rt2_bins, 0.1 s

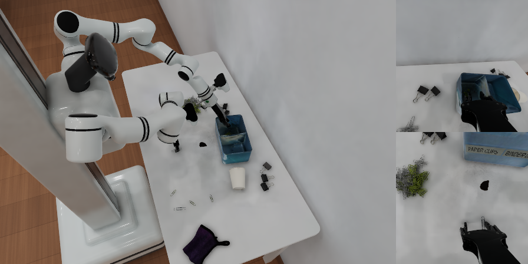R 264 9 17, 0 5 -100, 1 -100 -5, 62. L 516 -14 100, 45 -33 -83, -23 -94 25, 32. Camera 129 -678 1088, 20 54 -82, 94 -34 0

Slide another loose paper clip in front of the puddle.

0 127 125 134 128 128 130 0 119 129 132 127 133 128 145
